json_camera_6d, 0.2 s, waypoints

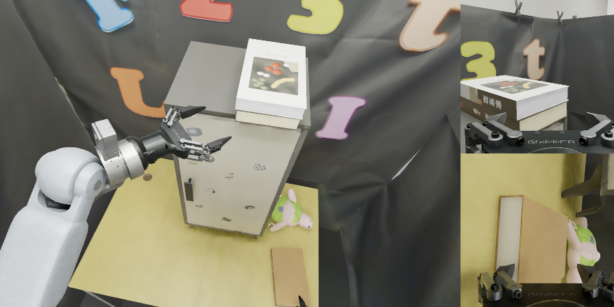R 308 677 1241, -14 -50 86, 0 -87 -50, 80. L -26 -70 589, 82 -39 43, 57 68 -47, 101. Camera 1452, 7 -60 -80
{"right": {"position": [0.308, 0.677, 1.241], "rotation": [-0.989, 0.070, -0.127, 0.003, -0.866, -0.501], "gripper": 0.080}, "left": {"position": [-0.026, -0.070, 0.589], "rotation": [0.108, -0.625, -0.773, 0.565, 0.678, -0.470], "gripper": 0.101}}

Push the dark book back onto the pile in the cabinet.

{"right": {"position": [0.313, 0.693, 1.207], "rotation": [-0.989, 0.066, -0.130, 0.003, -0.882, -0.471], "gripper": 0.094}, "left": {"position": [-0.026, -0.070, 0.589], "rotation": [0.108, -0.626, -0.773, 0.566, 0.678, -0.470], "gripper": 0.102}}
